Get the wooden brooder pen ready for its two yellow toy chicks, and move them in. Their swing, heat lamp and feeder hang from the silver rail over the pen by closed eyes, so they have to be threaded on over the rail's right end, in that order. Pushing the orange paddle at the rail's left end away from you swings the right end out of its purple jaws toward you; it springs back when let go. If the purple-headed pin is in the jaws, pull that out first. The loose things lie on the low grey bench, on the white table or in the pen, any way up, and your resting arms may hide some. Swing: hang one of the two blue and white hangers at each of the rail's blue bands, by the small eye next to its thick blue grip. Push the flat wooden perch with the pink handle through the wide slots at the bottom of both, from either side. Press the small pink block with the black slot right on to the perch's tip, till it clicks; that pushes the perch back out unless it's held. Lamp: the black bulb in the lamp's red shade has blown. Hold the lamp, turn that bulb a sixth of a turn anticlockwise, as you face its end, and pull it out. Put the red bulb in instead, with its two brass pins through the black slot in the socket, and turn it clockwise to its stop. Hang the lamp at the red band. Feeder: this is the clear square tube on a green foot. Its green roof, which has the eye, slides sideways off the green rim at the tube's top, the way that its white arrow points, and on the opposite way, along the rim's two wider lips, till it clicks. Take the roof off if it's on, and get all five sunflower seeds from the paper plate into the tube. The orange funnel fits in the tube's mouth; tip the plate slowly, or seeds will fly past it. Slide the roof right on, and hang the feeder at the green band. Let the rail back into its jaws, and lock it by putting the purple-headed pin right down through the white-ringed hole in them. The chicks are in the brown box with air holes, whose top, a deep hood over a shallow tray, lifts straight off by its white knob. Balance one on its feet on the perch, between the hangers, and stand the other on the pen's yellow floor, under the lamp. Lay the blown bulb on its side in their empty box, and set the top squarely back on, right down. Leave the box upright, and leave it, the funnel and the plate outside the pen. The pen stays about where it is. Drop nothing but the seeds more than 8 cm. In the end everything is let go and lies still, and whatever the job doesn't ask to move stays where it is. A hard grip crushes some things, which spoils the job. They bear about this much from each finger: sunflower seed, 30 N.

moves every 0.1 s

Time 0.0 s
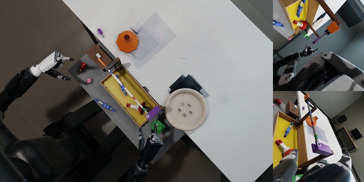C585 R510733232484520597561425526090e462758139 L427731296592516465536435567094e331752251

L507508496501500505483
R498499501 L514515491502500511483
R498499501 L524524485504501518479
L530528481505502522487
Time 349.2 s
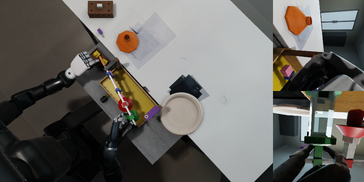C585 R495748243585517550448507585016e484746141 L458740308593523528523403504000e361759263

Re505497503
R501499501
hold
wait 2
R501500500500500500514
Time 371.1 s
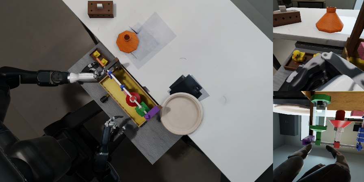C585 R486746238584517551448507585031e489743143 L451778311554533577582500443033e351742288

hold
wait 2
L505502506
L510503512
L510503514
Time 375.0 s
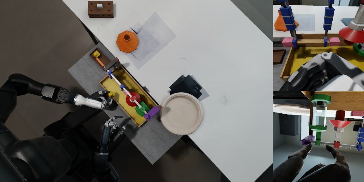C585 R486746238584517551448507585031e489743143 L469768268572540556562499422018e360750280

L538501453504509497490
L537501459503508496490
L535502466502507496490
L530507486501504498490e536496504
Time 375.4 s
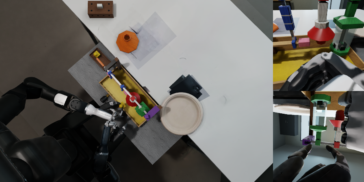C585 R486746238584517551448507585031e489743143 L482770254579535551554499416018e375753277

L527510503e532491511
L526512516
L525514518
L520511512
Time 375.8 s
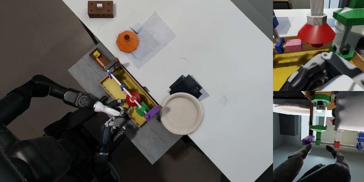C585 R486746238584517551448507585031e489743143 L491775260579534551554500416018e384751279

L515508510
L509503505
L504500501
L501498498
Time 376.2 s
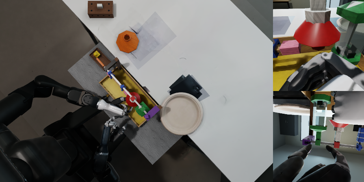C585 R486746238584517551448507585031e489743143 L494777262579534551554501416018e388750279

L501498498
hold
L501503498499502499490
L502506498498503498490
L501508500
L500506500
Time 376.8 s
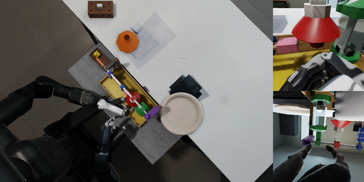C585 R486746238584517551448507585031e489743143 L494779261581533548552498414018e388751278

L499503499500500500514
L499502498500500500506
hold
hold
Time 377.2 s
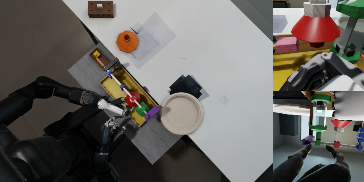C585 R486746238584517551448507585031e489743143 L494779261581533548552498415019e389751278

hold
hold
L500500500500500500514
L500500500500500500514
L500500500500500500508
